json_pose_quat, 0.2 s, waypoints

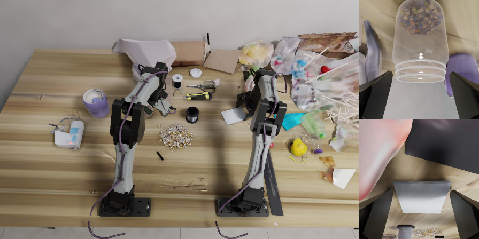R 471 -310 16, -2 3 -100, -95 -31 1, 87. L 475 198 111, 18 28 -94, -82 57 1, 87. Camera -165 36 926, 54 -2 -84, 0 -100 2
{"right": {"position": [0.471, -0.310, 0.016], "rotation": [0.007, -0.808, 0.589, 0.018], "gripper": 0.087}, "left": {"position": [0.475, 0.198, 0.111], "rotation": [0.149, -0.455, 0.874, 0.083], "gripper": 0.087}}

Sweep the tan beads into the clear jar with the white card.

{"right": {"position": [0.470, -0.309, 0.013], "rotation": [0.006, -0.809, 0.587, 0.020]}, "left": {"position": [0.476, 0.197, 0.110], "rotation": [0.151, -0.458, 0.872, 0.080]}}
